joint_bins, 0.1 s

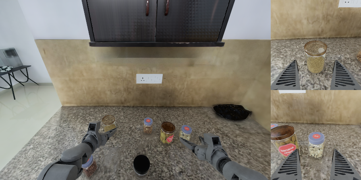R joints -110 -6 15 -133 8 -34 13, 329 -305 83, 86 7 -50, 8 -100 -1, 111. L joints 100 7 -2 -134 -6 44 -2, 385 223 103, 86 -8 -50, -9 -100 0, 118. Base. Camera -106 28 675, 87 1 -50, 1 -100 0

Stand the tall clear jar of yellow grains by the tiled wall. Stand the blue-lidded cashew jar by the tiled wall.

137 127 125 137 127 129 127 234 119 128 129 139 129 125 128 251 128 128 128
